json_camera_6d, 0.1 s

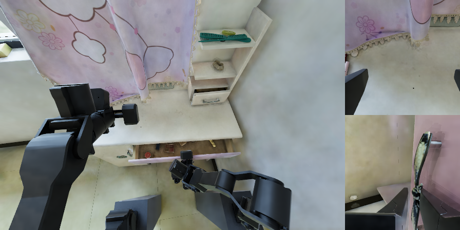R 74 282 688, -6 7 100, -7 -100 6, 9. L -204 -19 431, -7 -33 94, 100 -7 5, 86. Camera 640, 0 -53 -85
{"right": {"position": [0.074, 0.282, 0.688], "rotation": [-0.996, 0.068, -0.062, -0.072, -0.995, 0.064], "gripper": 0.009}, "left": {"position": [-0.204, -0.019, 0.431], "rotation": [-0.047, -0.943, -0.329, 0.996, -0.069, 0.055], "gripper": 0.086}}

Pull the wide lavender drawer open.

{"right": {"position": [0.078, 0.323, 0.664], "rotation": [-0.997, 0.065, -0.045, -0.070, -0.989, 0.133], "gripper": 0.004}, "left": {"position": [-0.204, -0.019, 0.431], "rotation": [-0.047, -0.943, -0.330, 0.996, -0.069, 0.055], "gripper": 0.086}}
